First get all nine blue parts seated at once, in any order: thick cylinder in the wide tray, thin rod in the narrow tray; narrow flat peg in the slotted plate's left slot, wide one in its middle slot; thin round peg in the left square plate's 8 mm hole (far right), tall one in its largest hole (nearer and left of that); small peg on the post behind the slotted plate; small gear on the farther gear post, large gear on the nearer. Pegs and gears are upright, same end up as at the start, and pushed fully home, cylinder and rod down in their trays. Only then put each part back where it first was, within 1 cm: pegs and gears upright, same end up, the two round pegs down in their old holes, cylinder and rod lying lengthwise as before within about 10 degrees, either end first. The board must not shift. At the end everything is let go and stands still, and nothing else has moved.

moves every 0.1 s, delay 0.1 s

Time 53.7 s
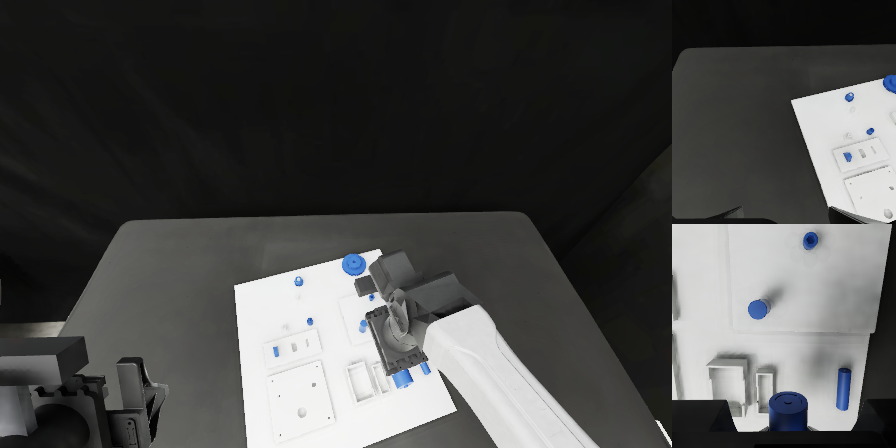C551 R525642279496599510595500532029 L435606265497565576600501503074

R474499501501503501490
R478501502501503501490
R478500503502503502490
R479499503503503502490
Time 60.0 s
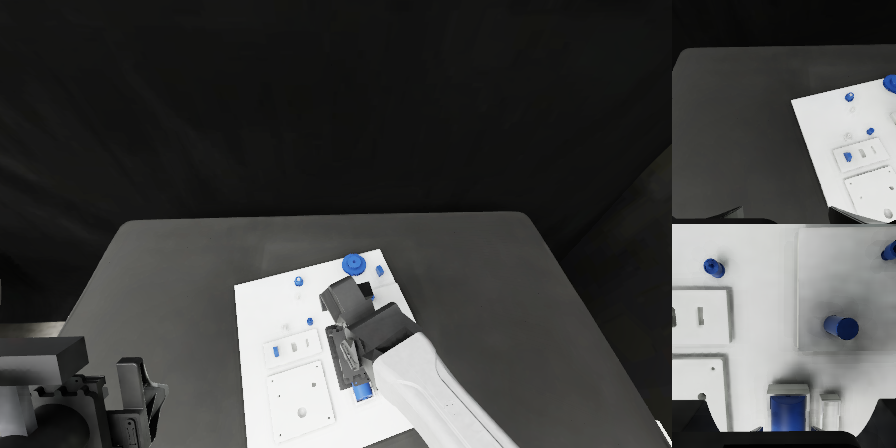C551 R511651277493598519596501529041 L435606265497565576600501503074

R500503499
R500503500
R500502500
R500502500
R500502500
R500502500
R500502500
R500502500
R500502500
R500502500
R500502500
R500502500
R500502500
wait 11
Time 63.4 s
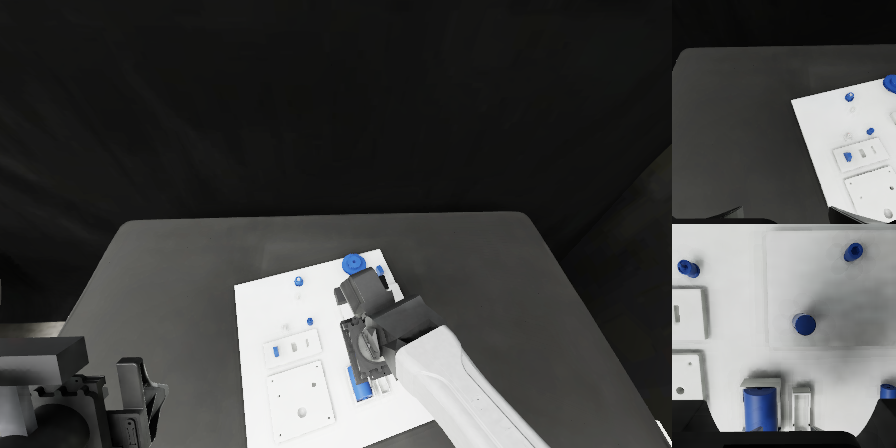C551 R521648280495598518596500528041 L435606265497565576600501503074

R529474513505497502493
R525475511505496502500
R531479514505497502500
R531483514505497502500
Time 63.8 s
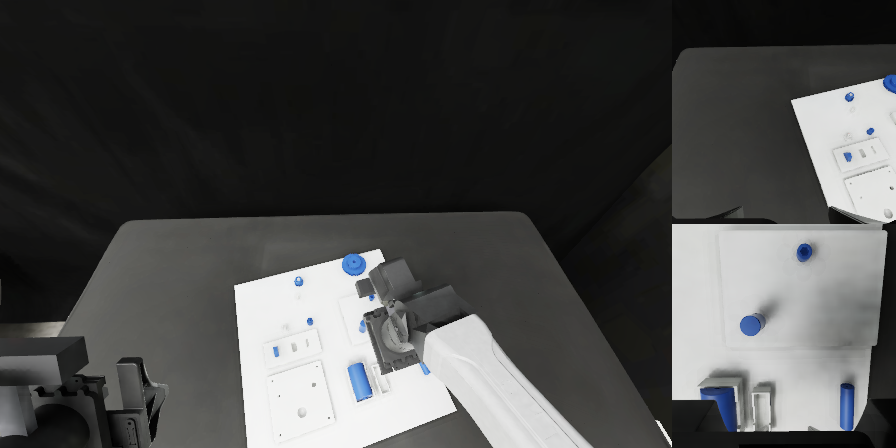C551 R530648283496598517596499529035 L435606265497565576600501503074

R523483510505497502500
R519489508504497502494
R515494506504497502494
R514498506504497502500
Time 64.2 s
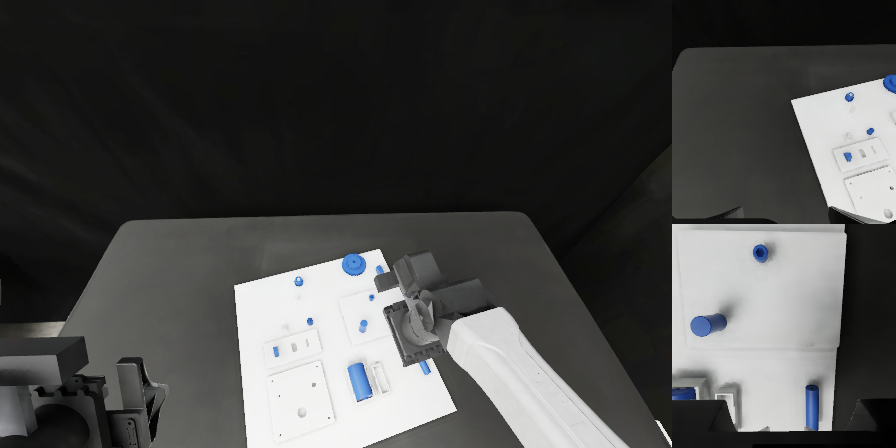C551 R537648286496598519595498531027 L435606265497565576600501503074

R515500502502498501500
R512500501
R508500501
R506501500
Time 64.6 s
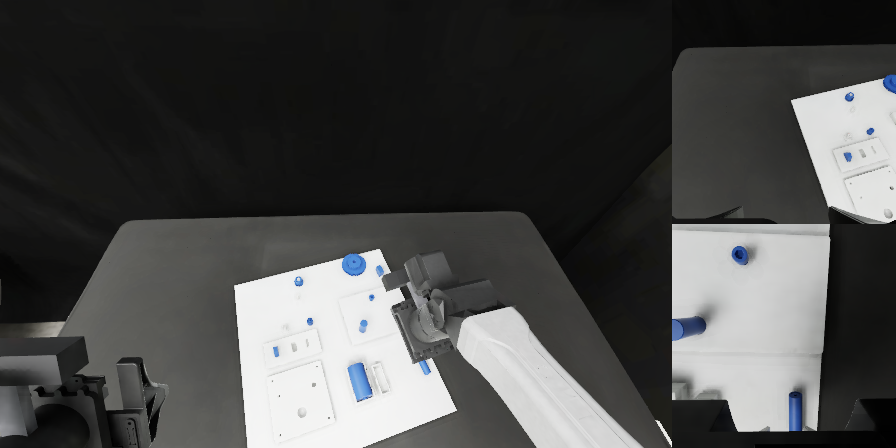C551 R541650287496598520595497532029 L435606265497565576600501503074

R506503499
R507503499
R507504499
R506502498
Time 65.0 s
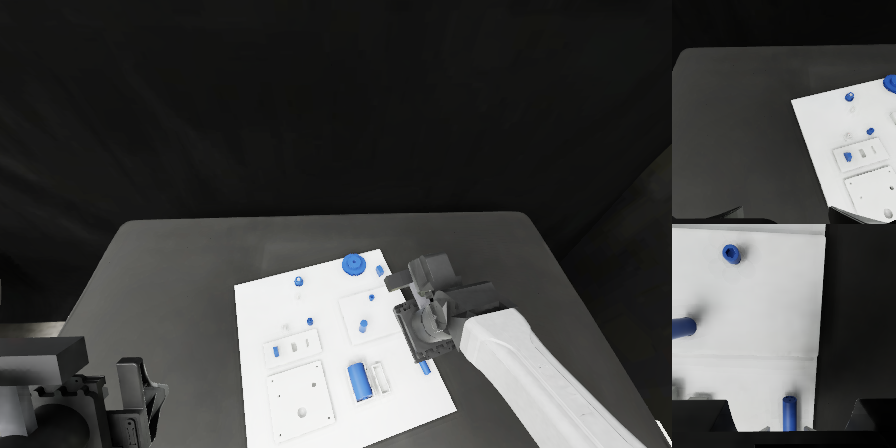C551 R543652288496598520594497533029 L435606265497565576600501503074

R504501497
R502499498
R501498498
R501498498
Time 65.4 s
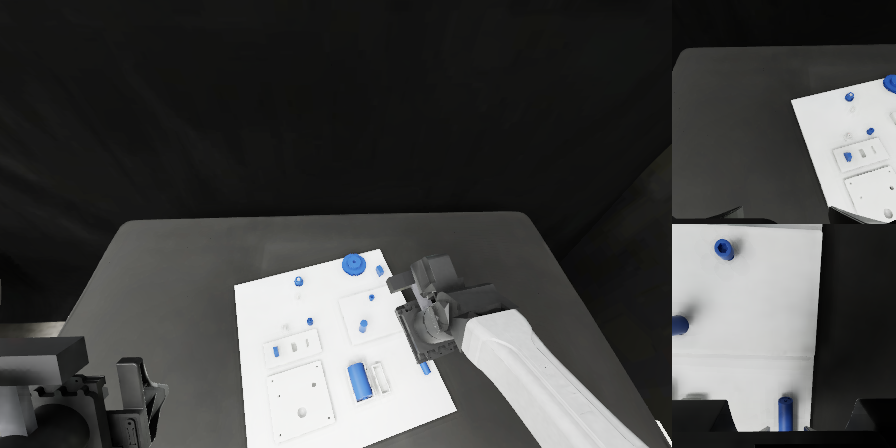C551 R543653288496598520594497533029 L435606265497565576600501503074

R501498498
R501497499
R501496500
R500495501
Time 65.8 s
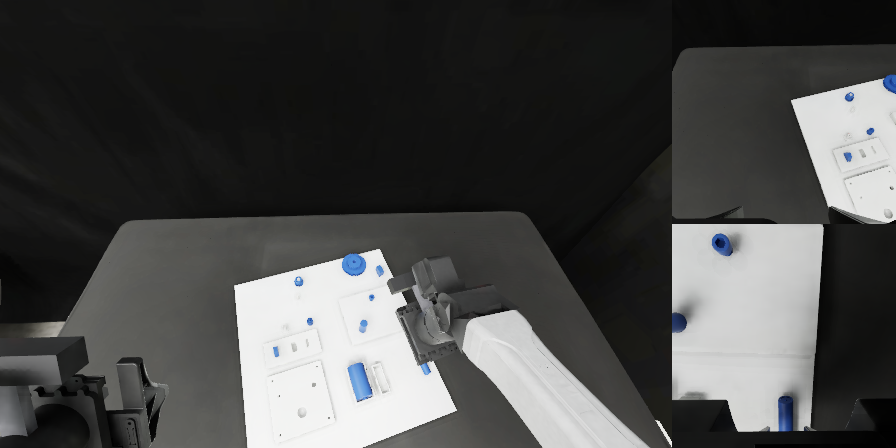C551 R544653287495598519594498533029 L435606265497565576600501503074

R500495500
R500495501
R500495501
R500495501
R500495501
R500496501
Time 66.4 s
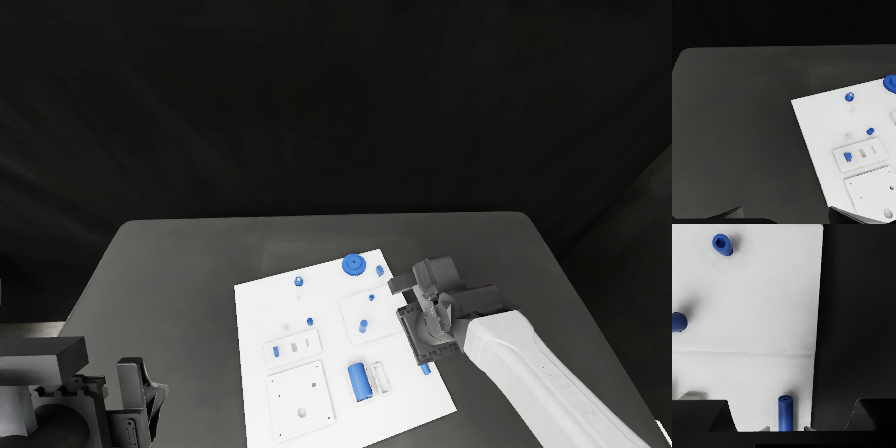C551 R544653287494598520594499533029 L435606265497565576600501503074

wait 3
R500505499499500500500
R500508499498501500500
R500509498497501500500
R501512497496501500500
R501515497495501500500
R500517496495501499500
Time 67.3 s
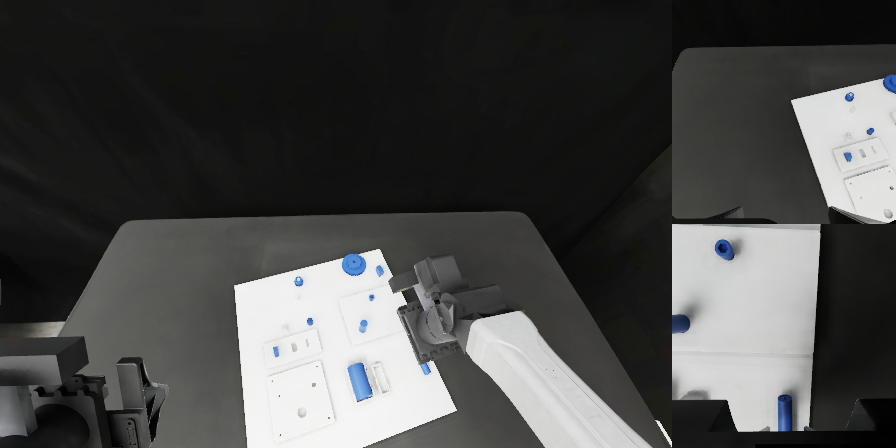C551 R544652287494598521595499533029 L435606265497565576600501503074

R500519496494501499500
R500521495494501499500
R500521495494501499500
R500521495494501499500
R500521495494501499500
R500521495494501499500
R500517496495500499500
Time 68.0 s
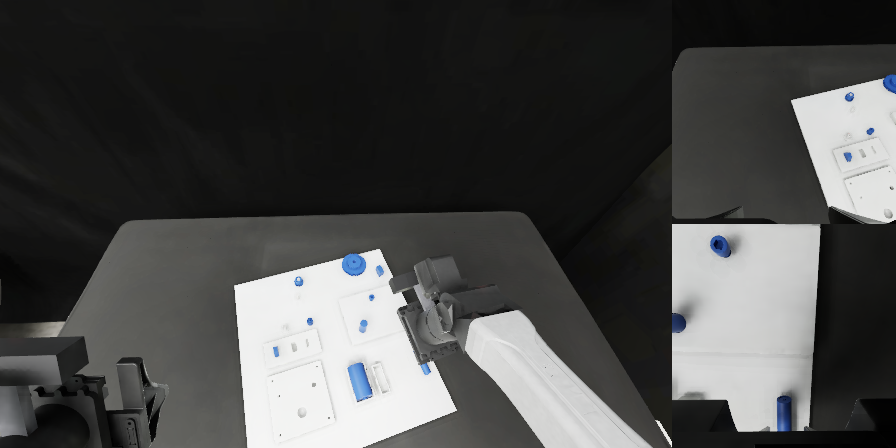C551 R544655287495598518595499532029 L435606265497565576600501503074

R499509497497500500500
R499502499
hold
hold
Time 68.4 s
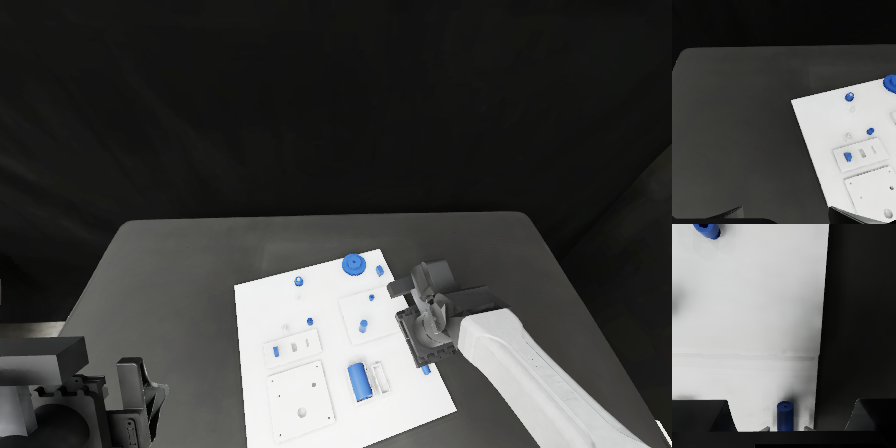C551 R544658286495599515595500532029 L435606265497565576600501503074

R499500500500500500471
R499500500500500500471
R500500500500500500487
R500500500500500500490
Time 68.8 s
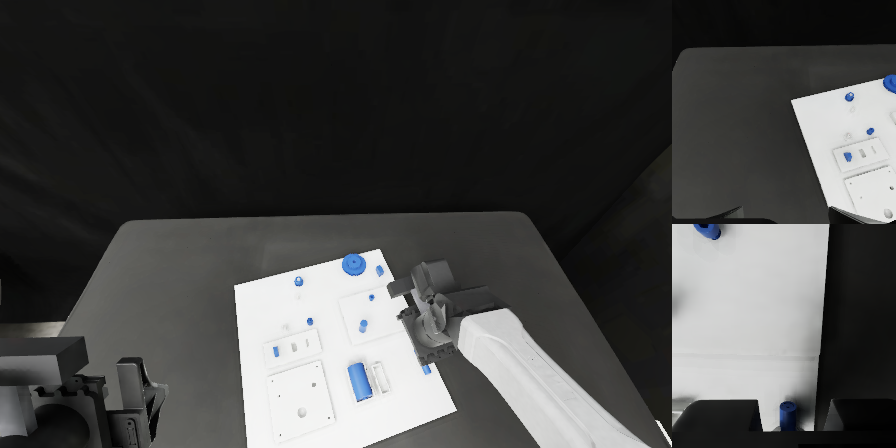C551 R544658286495599515595500532011 L435606265497565576600501503074

R500500500500500500490
R500500500500500500490
R499491502502500500490
R499482504505500501490
R495468502504500501490
R490454500504500500490
R482445501504501500490
R475441507507501501490
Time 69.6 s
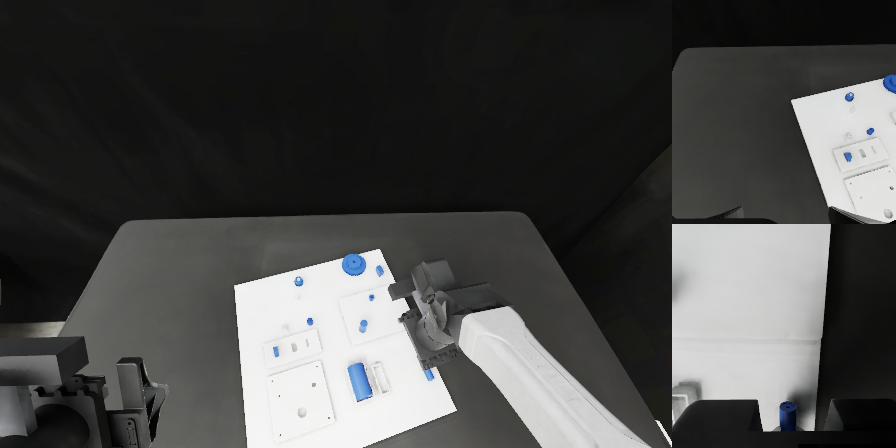C551 R543653283496599509595501531011 L435606265497565576600501503074

R468450503506501501490
R466462498505502500490
R466477495503503500490
R466488494502503499490
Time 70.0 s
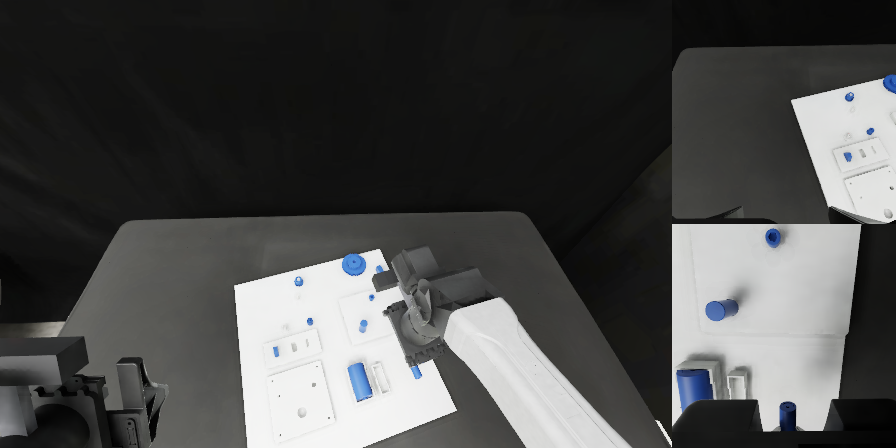C551 R532644281495599509595502531011 L435606265497565576600501503074

R478491498503503499490
R484500500503503499490
R489506501502502499490
R490511499
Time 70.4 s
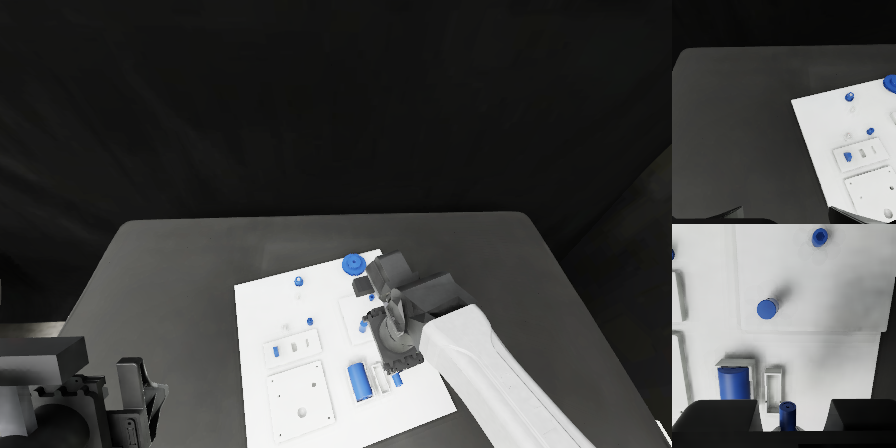C551 R525644279494599510596503529011 L435606265497565576600501503074

R491513496
R493514495
R496512497
R498511498
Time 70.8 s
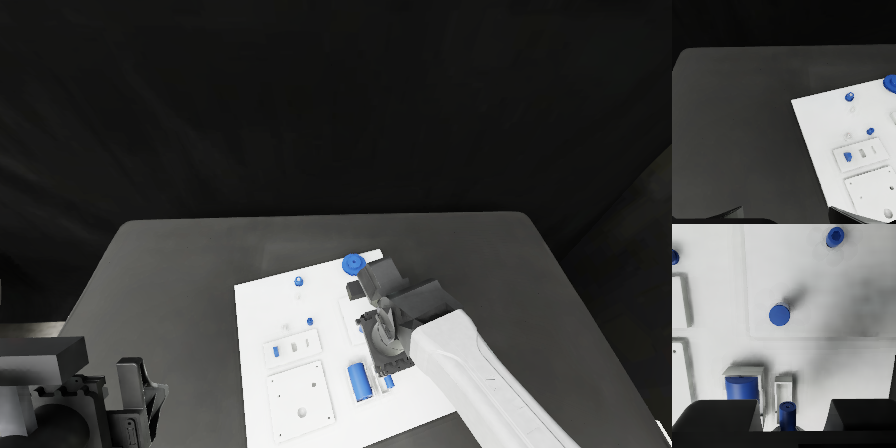C551 R523648278494599510596503529011 L435606265497565576600501503074

R498510499
R498510499
R498510498
R499509498500500497490
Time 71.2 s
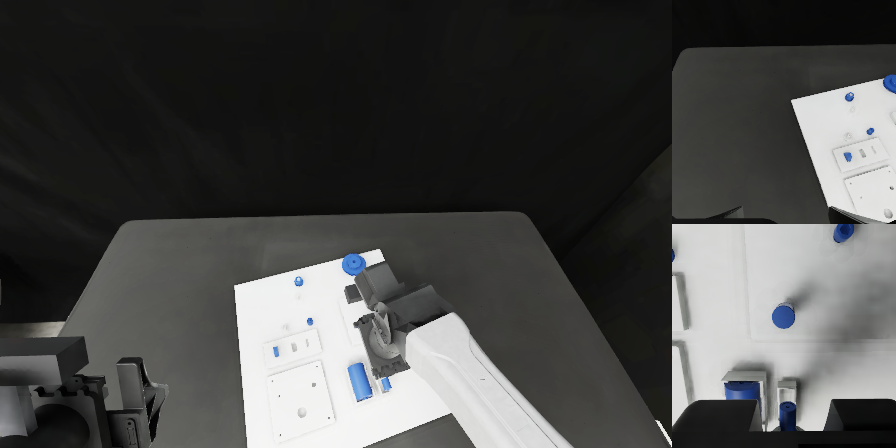C551 R522650278494599510596503529011 L435606265497565576600501503074

R500506499500500497490
R500503500
R501502501
R500502501
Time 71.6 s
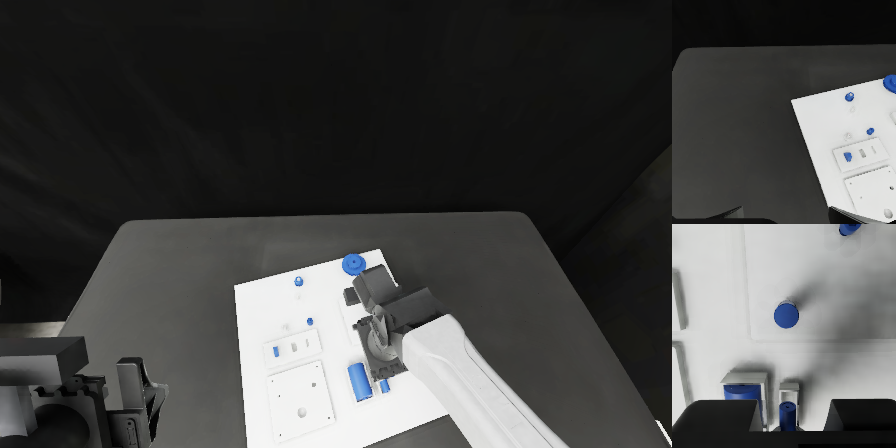C551 R522651277494599509596503528011 L435606265497565576600501503074

R501502501501500497490
hold
hold
hold
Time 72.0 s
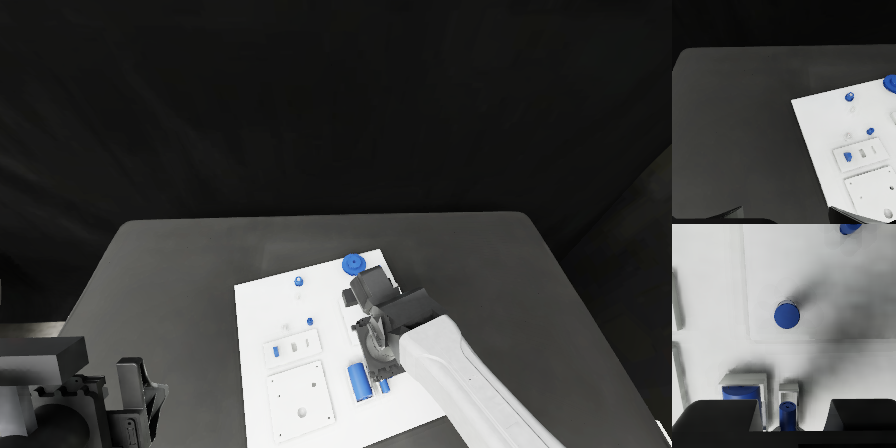C551 R522652277496599509596501528011 L435606265497565576600501503074

hold
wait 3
R499501500
R499503499499499500490
R500505499
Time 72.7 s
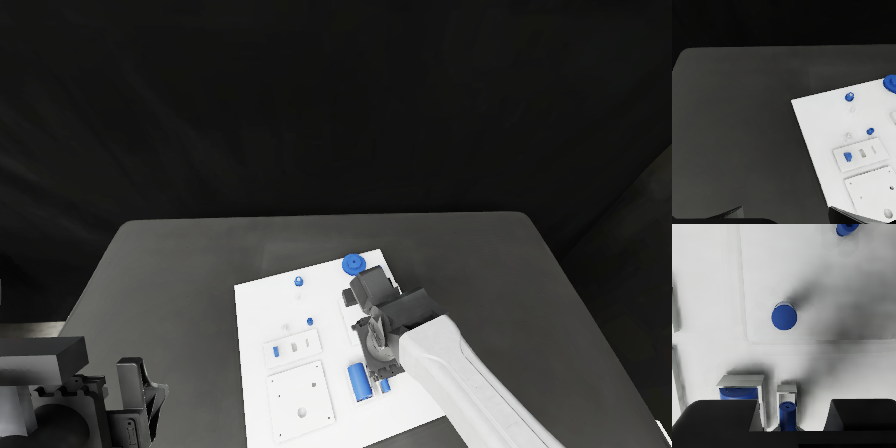C551 R522652278497599510596500528011 L435606265497565576600501503074

R500506498498500500490
R501506498498500500490
R501506498498500499490
R501505498
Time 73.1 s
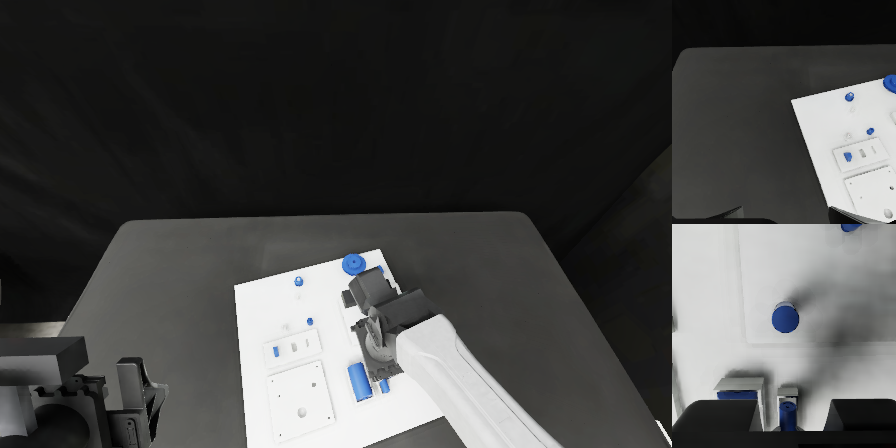C551 R522654277497600508596500528011 L435606265497565576600501503074

R500503498
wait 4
R500500501501500501490
R500500504502500501490
R500500505
R500500506503500501490
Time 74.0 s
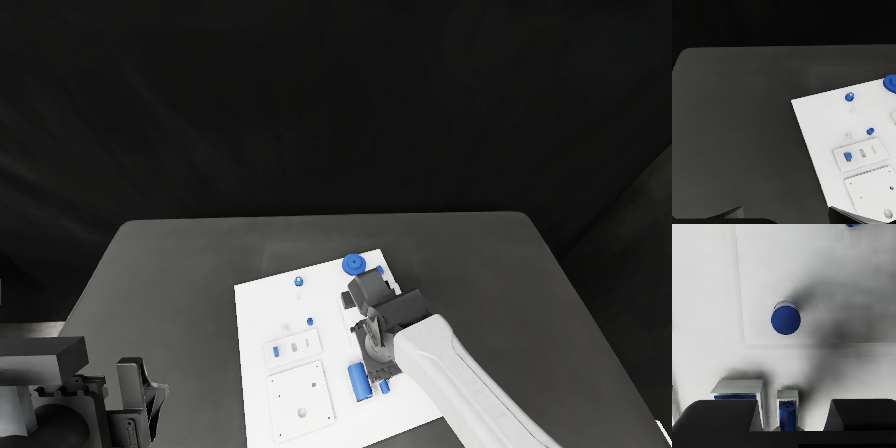C551 R521655278497600509596500528011 L435606265497565576600501503074

R501500503503500501490
R501501502505500501490
R501500501507500502490
R501497500508500503490
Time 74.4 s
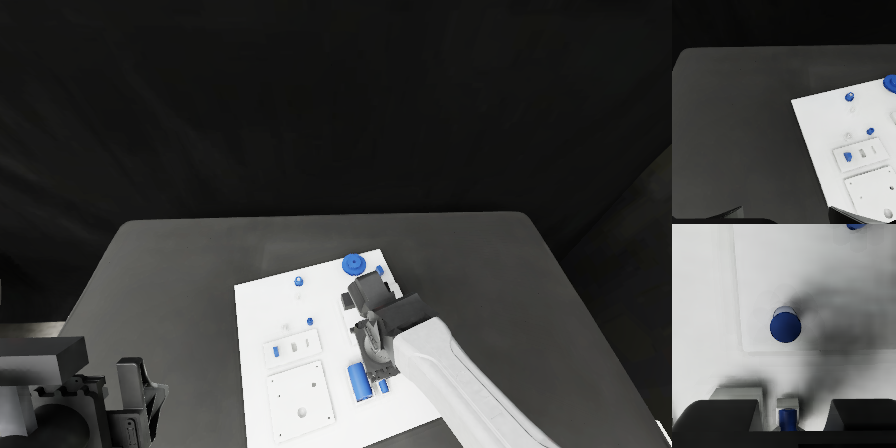C551 R522657278497599512596500528011 L435606265497565576600501503074

R501497500506500502490
R501497500503500501490
R501497500
R501497500
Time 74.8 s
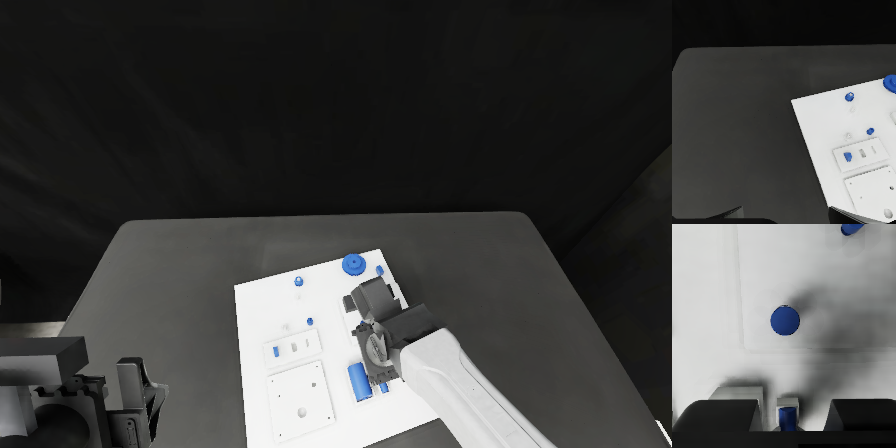C551 R522657278495599516596500528011 L435606265497565576600501503074

R501497500
R501497500
R501497501
R501497501
R501493502
R500489503503500501490
R500489503503500501518
R500490503503500501518
R500490503503500501516
R500489503503500501500
R500489503503500501500
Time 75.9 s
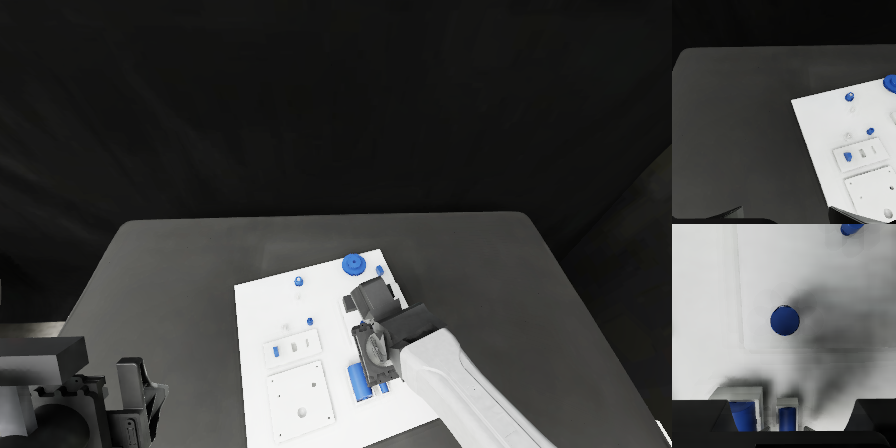C551 R522657278495599516596500528028 L435606265497565576600501503074

R500490503503500501500
R500490503503500501500
R500490503503500501500
R500490502
R500492502
R500496501
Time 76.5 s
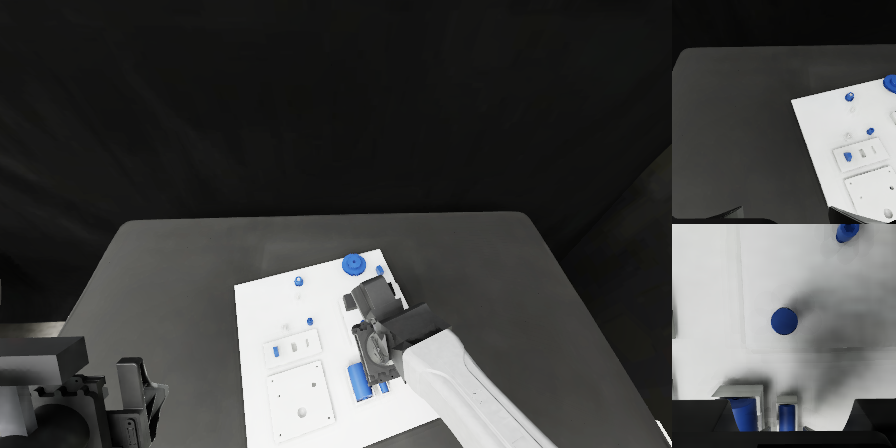C551 R522654279494598518596500528028 L435606265497565576600501503074

hold
R501502500
R500502500
R500502500
R500502500
hold
hold
R500502500
hold
R500502499
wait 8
R500497500500500501500
R500493501502500501500
R499487502503500502500
R499481503505500503500
R500468510506500503500
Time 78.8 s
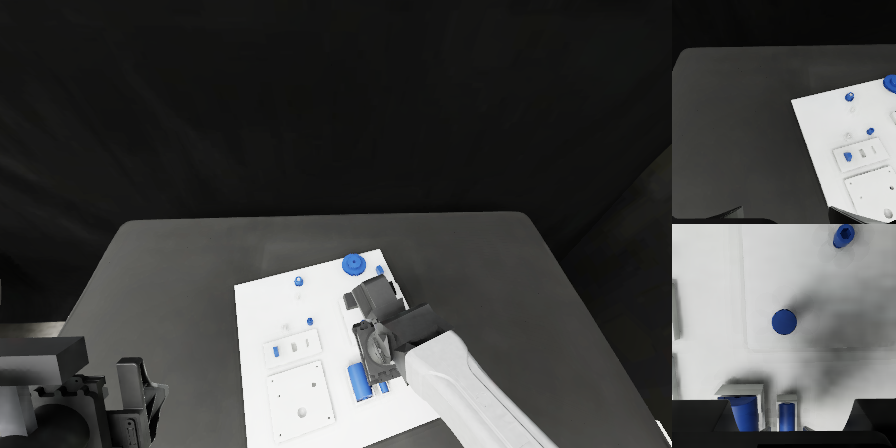C551 R522654279494598519596500528028 L435606265497565576600501503074

R501456517507500503500
R501451529509499504500
R501451540513498505500
R505463546514497505500
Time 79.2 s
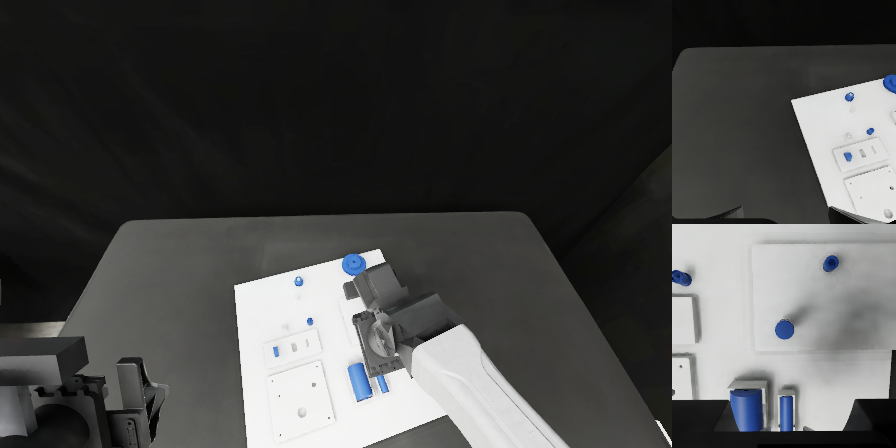C551 R521642285491596526596501529028 L435606265497565576600501503074

R508476545512497505500
R506490533508497503500
R505499535508496503500
R503501539509495504500
